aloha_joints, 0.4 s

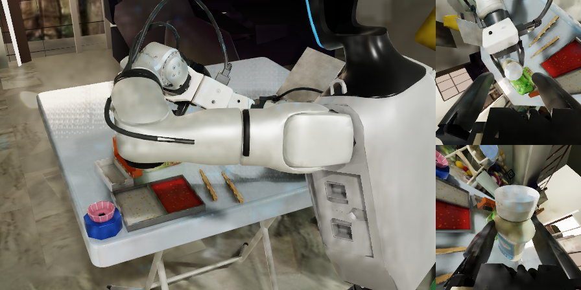R joints -31 -38 32 -27 -13 34 2, 353 -54 139, 89 43 -15, 37 -52 77, 54. L joints -93 62 -64 3 3 -35 -43, 306 3 204, 24 -70 -68, -5 69 -72, 61. Camera -261 594 571, 58 -66 -48, -75 -66 0
[-1.624, 1.089, -1.120, 0.049, 0.059, -0.618, -0.754, 0.78, -0.539, -0.656, 0.550, -0.478, -0.223, 0.591, 0.028, 0.69]

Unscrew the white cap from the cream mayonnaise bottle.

[-1.703, 0.995, -1.123, 0.169, 0.339, -0.871, -0.691, 0.79, -0.539, -0.656, 0.550, -0.478, -0.223, 0.591, 0.028, 0.18]
